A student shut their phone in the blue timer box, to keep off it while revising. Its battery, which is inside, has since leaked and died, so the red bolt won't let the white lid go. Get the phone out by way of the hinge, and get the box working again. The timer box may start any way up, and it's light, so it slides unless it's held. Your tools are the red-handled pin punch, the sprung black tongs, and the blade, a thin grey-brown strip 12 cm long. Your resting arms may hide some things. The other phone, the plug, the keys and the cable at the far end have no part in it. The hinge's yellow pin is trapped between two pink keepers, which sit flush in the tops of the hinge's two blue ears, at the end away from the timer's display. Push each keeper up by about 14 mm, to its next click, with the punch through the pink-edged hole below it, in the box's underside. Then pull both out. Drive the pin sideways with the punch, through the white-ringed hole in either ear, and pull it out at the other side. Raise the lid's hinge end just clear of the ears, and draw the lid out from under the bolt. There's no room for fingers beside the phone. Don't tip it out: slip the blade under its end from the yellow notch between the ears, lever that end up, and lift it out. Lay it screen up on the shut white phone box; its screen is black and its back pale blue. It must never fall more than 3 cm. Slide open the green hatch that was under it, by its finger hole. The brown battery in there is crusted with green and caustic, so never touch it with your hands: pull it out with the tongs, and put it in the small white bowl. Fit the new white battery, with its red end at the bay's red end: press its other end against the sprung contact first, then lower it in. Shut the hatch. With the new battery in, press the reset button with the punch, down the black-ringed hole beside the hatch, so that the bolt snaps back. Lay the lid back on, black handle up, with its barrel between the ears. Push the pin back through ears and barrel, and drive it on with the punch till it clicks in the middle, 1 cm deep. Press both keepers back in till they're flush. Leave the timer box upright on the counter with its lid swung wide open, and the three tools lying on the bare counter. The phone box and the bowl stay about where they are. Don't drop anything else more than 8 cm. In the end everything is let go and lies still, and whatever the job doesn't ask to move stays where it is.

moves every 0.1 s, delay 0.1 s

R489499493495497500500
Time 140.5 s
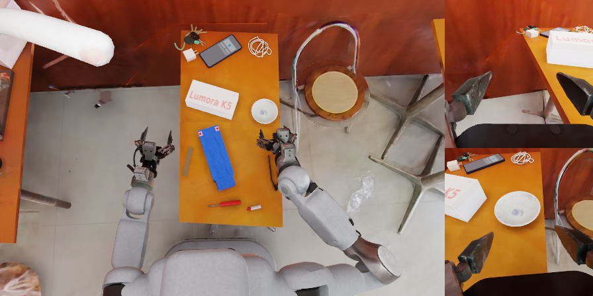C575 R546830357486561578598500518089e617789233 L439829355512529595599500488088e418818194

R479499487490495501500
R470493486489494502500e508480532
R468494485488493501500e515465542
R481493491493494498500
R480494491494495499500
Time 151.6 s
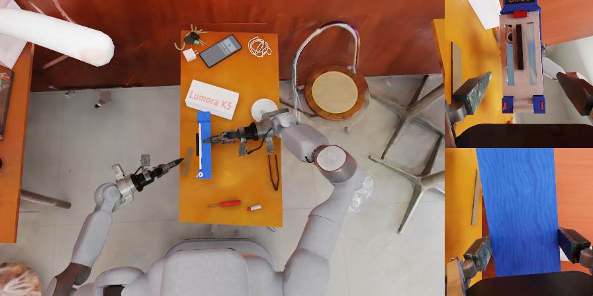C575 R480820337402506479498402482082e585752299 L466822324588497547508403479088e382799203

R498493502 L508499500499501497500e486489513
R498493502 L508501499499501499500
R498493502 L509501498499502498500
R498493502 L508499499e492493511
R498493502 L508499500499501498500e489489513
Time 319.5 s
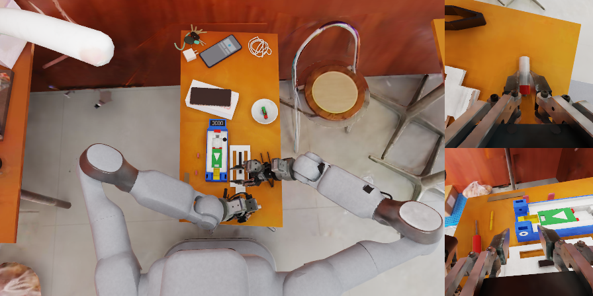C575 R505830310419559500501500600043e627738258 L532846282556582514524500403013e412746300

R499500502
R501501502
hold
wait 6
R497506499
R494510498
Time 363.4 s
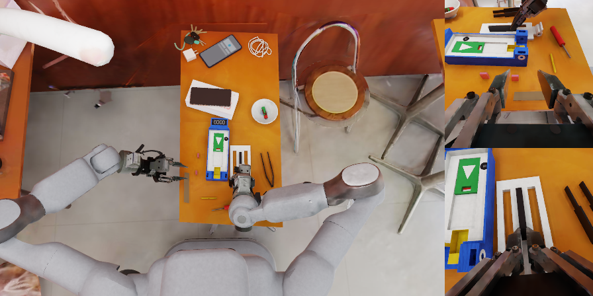C575 R517844319499581559600500502010e601752289 L468826310581558499499500400039e362727254

R500500500500500500491
R500499500500500500491
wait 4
R500484500500500501491
R500468500500501502491
R497450503502501504491
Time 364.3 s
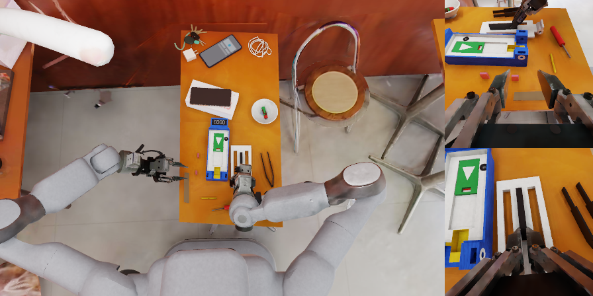C575 R518839319500582558600500501010e602748289 L468826310581558499499500400039e362727254

R496443503503501505491
R494445504503500505491e509465495
R492450506502500505491e505464497
R489462510503500504491
R486473512503500503491
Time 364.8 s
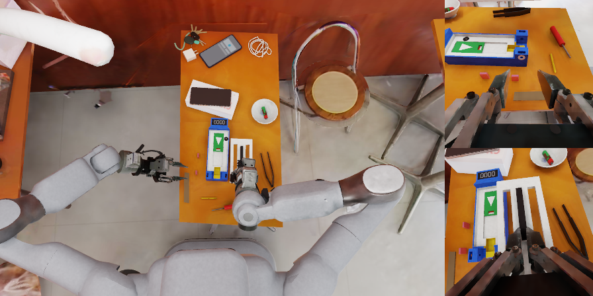C575 R515816320495580560600507500010e604735288 L468826310581558499499500400039e362727254

R481491511501500503491e483482514
R476500516502501503491e476483519
R478512517501501502491
R477521515
R480523513500501502491e476503516
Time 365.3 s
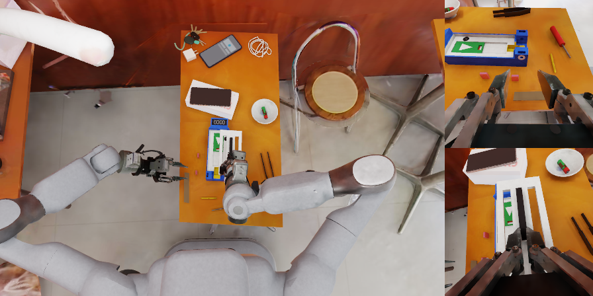C575 R505817326492579560599511499010e596731293 L468826310581558499499500400039e362727254

R485517508e481496512
R491514507
R491513507501500501491
R491513506
R493512504e490500505
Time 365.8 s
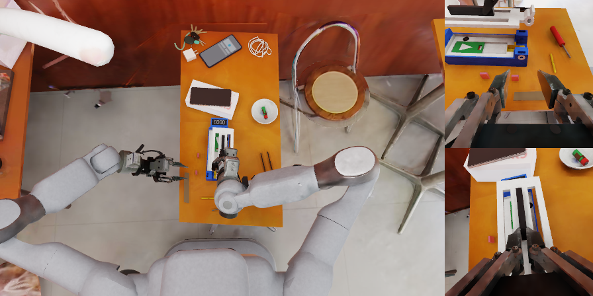C575 R499825330490579561599514498010e589732298 L468826310581558499499500400039e362727254

R494508504500500501491e491497505
R495506504
R496506503500501501491
R495507503
R495507502
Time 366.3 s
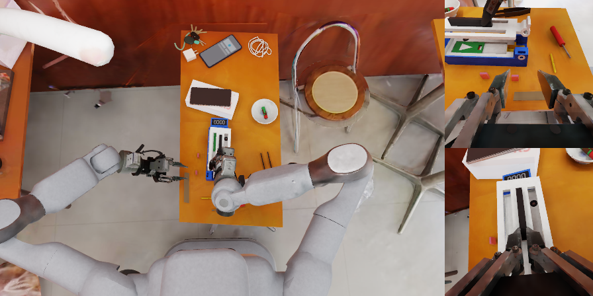C575 R496828331490579561599515498010e586733300 L468826310581558499499500400039e362727254

R496505502
R497503501
R498501501
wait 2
R498503502
R498505503501500500491
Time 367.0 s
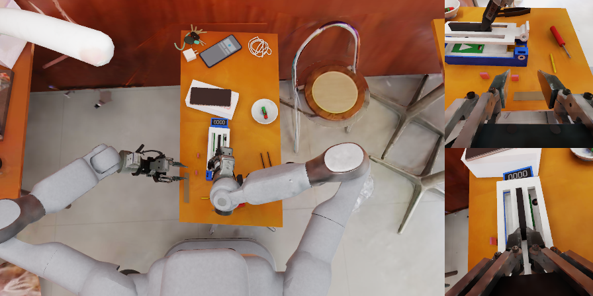C575 R495830332489579561599515498010e584734301 L468826310581558499499500400039e362727254

R500506502
R500506500
R500505500
R500504499
R501503499
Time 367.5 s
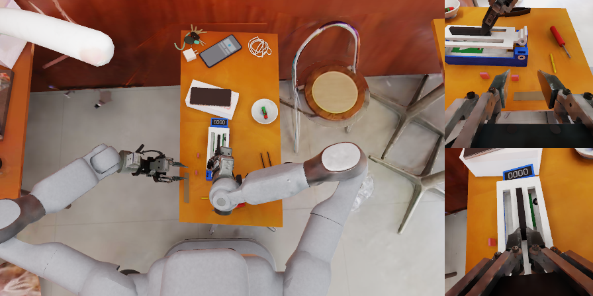C575 R495832332490578561599515498010e583735301 L468826310581558499499500400039e362727254

R502502500
R502502500500500498491
R502503500500500494491
R500503500500499493491
R499502500500499493491
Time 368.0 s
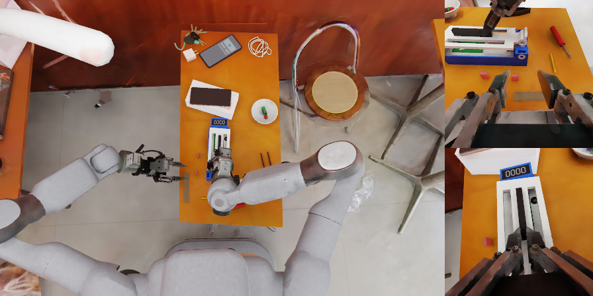C575 R496833332494579561600509498010e579735303 L468826310581558499499500400039e362727254

R500502501500500492491
R499502501499500492491e474486508
R499504501500500496491e481486506
R499503504
R501506502
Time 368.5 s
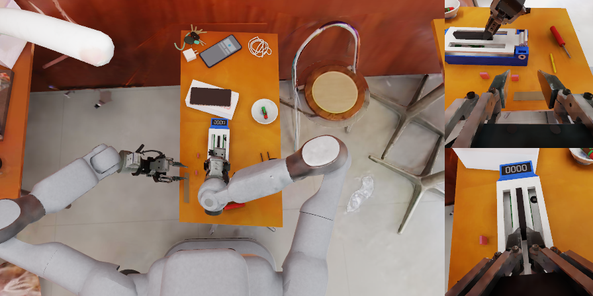C575 R495835332501579561600500498010e571731305 L468826310581558499499500400039e362727254

R500507501
R500506500
R500504500e496496501
R500502501500500500514e496495501
R501500501500500500513
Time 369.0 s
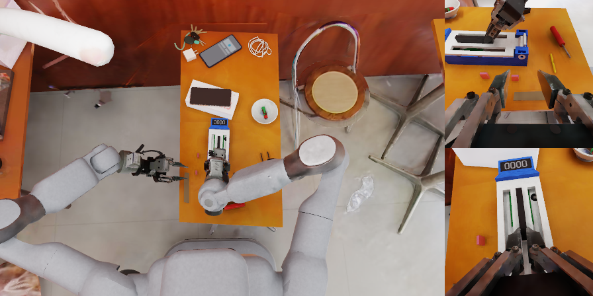C575 R495837333501579561600500498011e569732306 L468826310581558499499500400039e362727254

R501500500500500500511
hold
hold
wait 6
R501493496500498500500 L514501500
R501486493500496501500 L529501500501501500500
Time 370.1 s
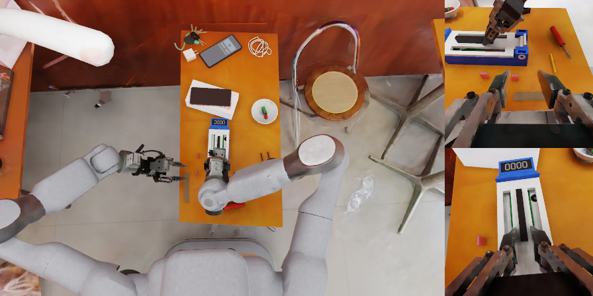C575 R496836332501579561600500499021e571730305 L470826311581559500500500400039e364727256

R499486491500490503500 L536504497
R499490490501486504500 L535509497500502500500
R503494492501490502500 L524508497
R503496489501489502500 L510503498e502507505
R499495487501484503500 Le498506498
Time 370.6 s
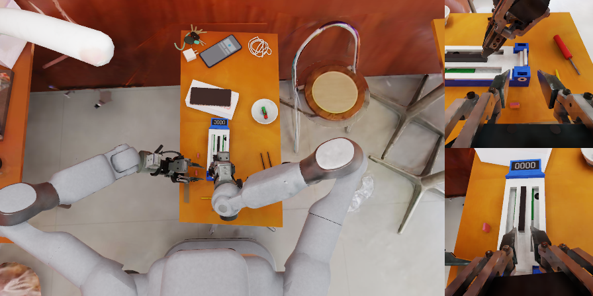C575 R495832328484578561598505519022e582725301 L483829310581559498497501400039e368728265

R504497482501483502500
R505496483502483503500
R505498481501482502500
R506498482502483501500
R505498483503484501500e528495478
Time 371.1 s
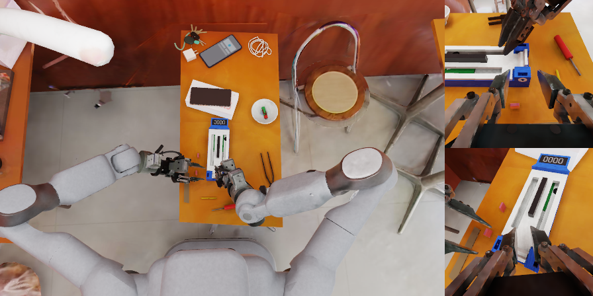C575 R495830319463575554587509548022e595721293 L483829310581559498497501400039e368729264

R505500481503483500500e527497477
R505500480503483500496
R505499481503484500500
R506500481503484500500
R505500481503483499500
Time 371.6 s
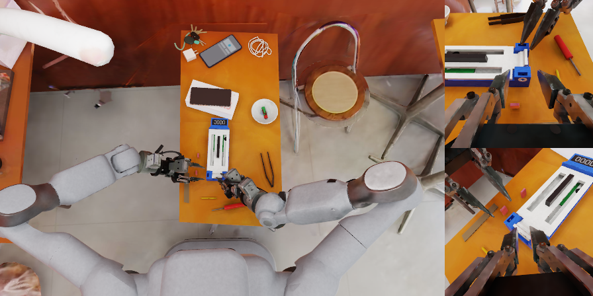C575 R496829308445571544567506574019e607717283 L483829310581559498497501400039e368729264

R505501481503483499500
R504501483504483500500e514497482
R506503484504484500500e514499483
R506503486503484500500
R505505487502484501500
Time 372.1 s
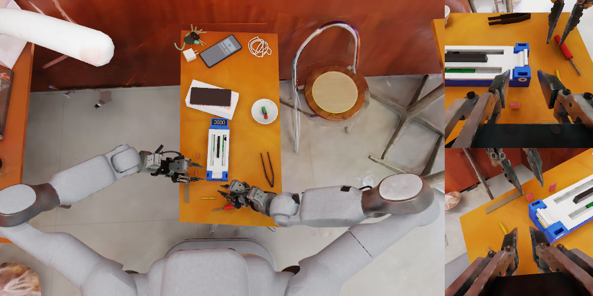C575 R496830296432569527538502592018e613715275 L483829310581559498497501400039e368729264

R505506490503484501500
R504512494502484501500
R502514499501485501500
R503513503501490500500
R500509504502493500500e496506507
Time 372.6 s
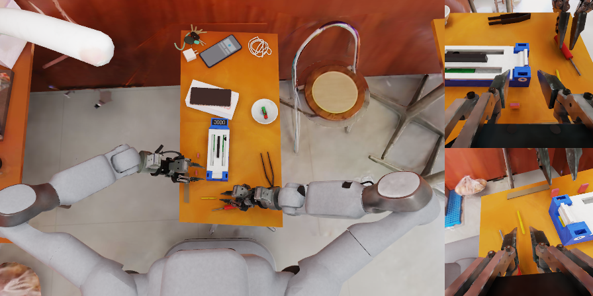C575 R498834291425566507509501600018e612714276 L483829310581559498497501400039e368729264

R498507503501494501500e497507507
R497507503500494501500
R497508503501494500500
R497507503501494500500
R497506502501495501500
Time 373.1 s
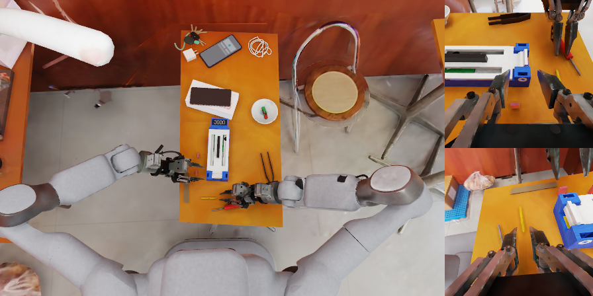C575 R497838291424565499500501600018e609716280 L483829310581559498497501400039e368729264

R498504504
R499502502
R499500502
R499499502
R499499502
R499500502
R499500502
R499499502
R499499502
R499499502
R499499502
R499499502
R499500502
hold
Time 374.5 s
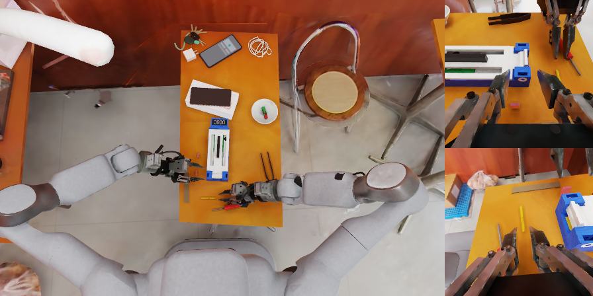C575 R496839291424565498497500600018e608717282 L483829310581559498497501400039e368730265

hold
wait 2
R496505500 L504507500
R492510499 L508513500
R494508498 L506510500
R495507498499501500500 L505508500
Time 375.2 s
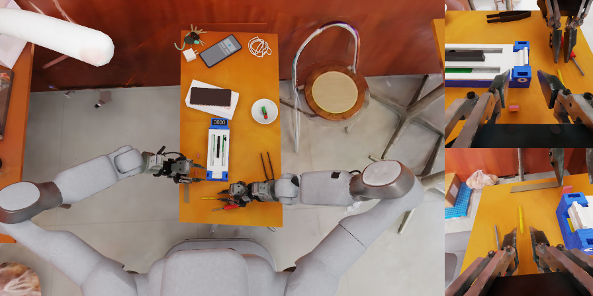C575 R494841291424565498497500600018e606719284 L485832310581559498497500400039e369731266

R494507500 L506508501
R494507499 L506509500
R496506499 L505507501
R497506500 L503504501
R496506500 L502502501
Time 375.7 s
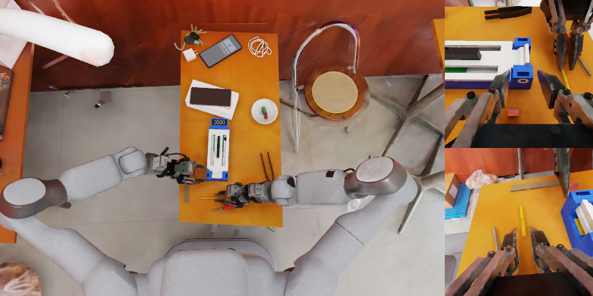C575 R492844291424565498497500600018e604722287 L487835310581559498498500400039e371733269

R496506500 L501501501
R497504500
R498503500 L501500501500500499460
R498502501 L501500501500500499460
R499501500500501500482 L501501500500500500472
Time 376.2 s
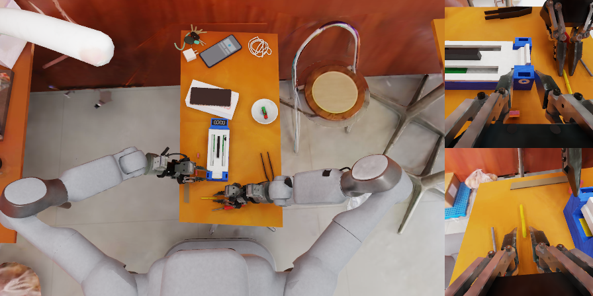C575 R490846291424565498497500600018e602723288 L487836310581558498497501400028e371733269

R500501500500501500482 L501501500500500500472
R500501499500500500489 L501500500500500500472
hold
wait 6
R501488500
R503476501
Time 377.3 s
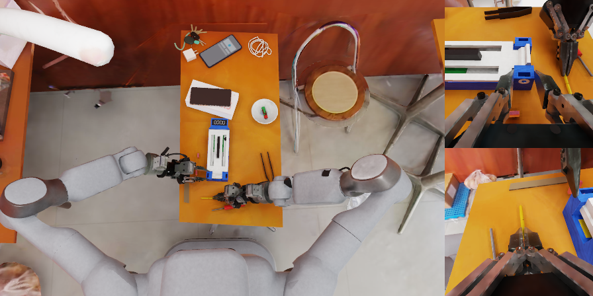C575 R490846290424565498497500600005e603722287 L487836310581558498497501400028e371733269

R508470506
R515472510501502500496
R523479515
R528483517
R529487520e522495471
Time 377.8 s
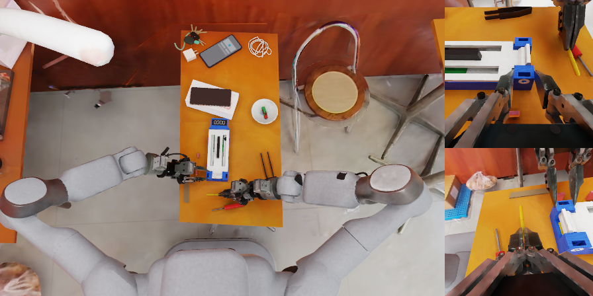C575 R498834294424565498498501600005e610714278 L487836310581558498497501400028e371733269

R531492522e521500473
R532495523501503501496
R534496523
R522498515
R521500516
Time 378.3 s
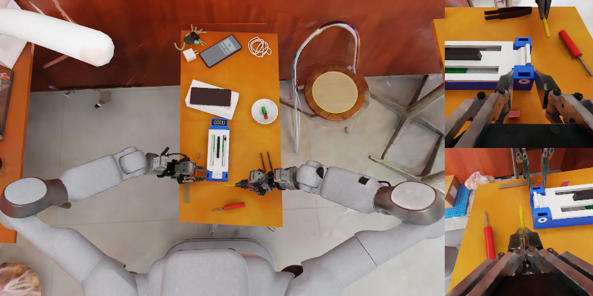C575 R513832303424565500500500600005e618714267 L487836310581558498497501400028e371733269

R526500516
R528501519
R521505515500502499495
R516509511e504508498
R509507506e504508498
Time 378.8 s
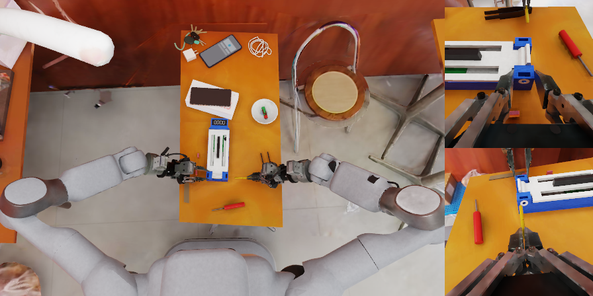C575 R522833308424565500500500600005e620714265 L487836310581558498497501400028e371733269

R499507504
R493508502
R493509501
R496505502
R495501502
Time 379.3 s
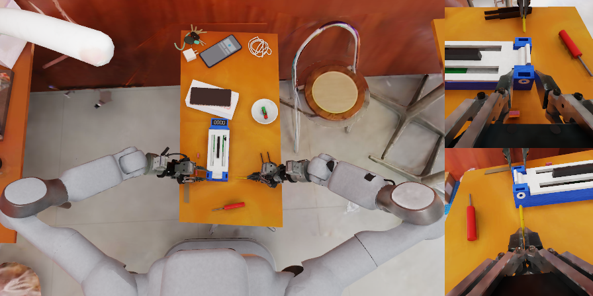C575 R521838309424565500501501600005e619717268 L488836310581558498497501400028e371733269

R493499503
R492499502
R491499500
R491498500
R494498500
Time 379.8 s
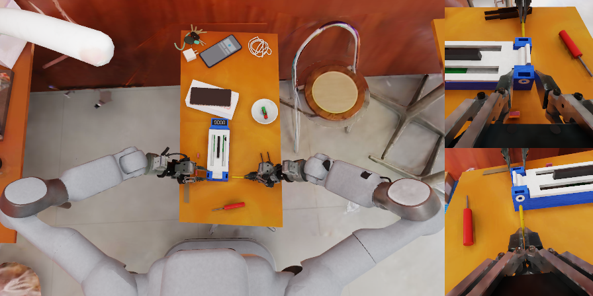C575 R518839310424565501501500600005e618717270 L488836310581558498497501400028e371733270

R497498501
R498498501
R498498501
R499498501
R499498501
hold
R497498501
R495498501
R496498500
